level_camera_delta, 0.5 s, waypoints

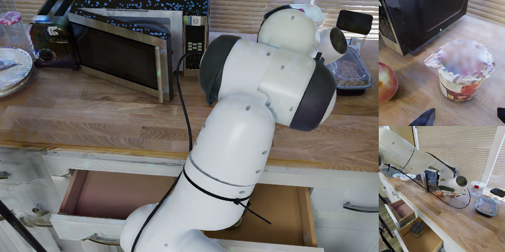R 242 771 967, -38 76 53, 82 1 57, 83. Camera 833, 0 72 69, 100 0 0

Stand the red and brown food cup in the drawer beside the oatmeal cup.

R472528540501501500501
